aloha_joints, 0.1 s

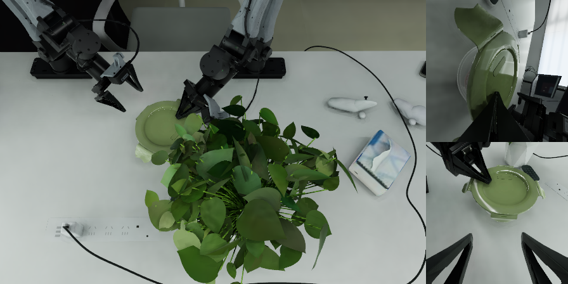R joints 54 60 19 2 -4 -6, 168 -60 90, 40 66 -63, 87 -49 4, 79. L joints -37 69 16 18 17 -74, 221 83 82, 45 -70 -55, 23 -51 83, 0. Camera 692 165 834, -46 1 -89, 1 100 1
[-0.644, 1.204, 0.280, 0.310, 0.292, -1.285, 0.00, 0.937, 1.055, 0.337, 0.033, -0.067, -0.106, 0.81]

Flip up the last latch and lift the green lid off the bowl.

[-0.646, 1.219, 0.256, 0.250, 0.283, -1.286, 0.00, 0.976, 1.050, 0.284, 0.104, -0.004, -0.005, 0.81]
